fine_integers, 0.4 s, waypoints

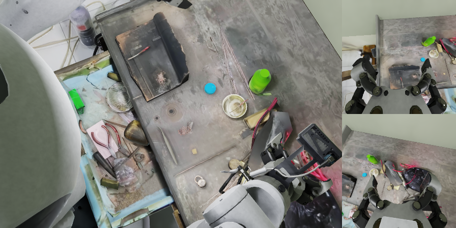R 462 -237 244, 81 13 -57, 15 -99 -2, 121. L 458 237 254, 79 -14 -59, -16 -99 1, 121. Camera 174 -215 941, 15 26 -95, 87 -50 0
46198,-23690,24362,-27041,-1916,-14112,12060,45774,23696,25360,27230,-2129,13773,12060

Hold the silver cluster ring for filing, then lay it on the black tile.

45391,-23292,23535,-27100,-3071,-13718,11416,45148,23673,24410,26955,-4517,13603,11100
